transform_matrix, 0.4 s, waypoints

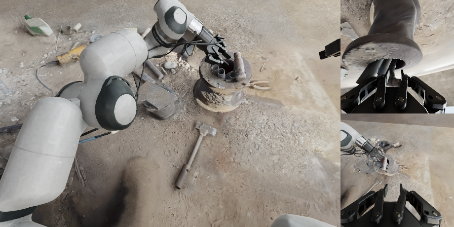R 461 -414 467, 53 18 -83, 27 -96 -4, 42. L 690 -206 252, -17 -77 -62, 92 -35 18, 41. Camera -16 -3 845, 59 3 -81, 3 -100 -2
right matrix: 0.808 0.265 0.526 0.461 0.198 -0.963 0.182 -0.414 0.555 -0.043 -0.831 0.467; gripper: 0.042
left matrix: 0.357 0.918 -0.175 0.690 0.533 -0.354 -0.769 -0.206 -0.767 0.181 -0.615 0.252; gripper: 0.041

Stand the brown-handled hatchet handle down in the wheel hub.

right matrix: 0.808 0.265 0.526 0.461 0.198 -0.963 0.181 -0.414 0.554 -0.043 -0.831 0.467
left matrix: 0.356 0.918 -0.176 0.690 0.533 -0.354 -0.769 -0.206 -0.768 0.180 -0.615 0.252
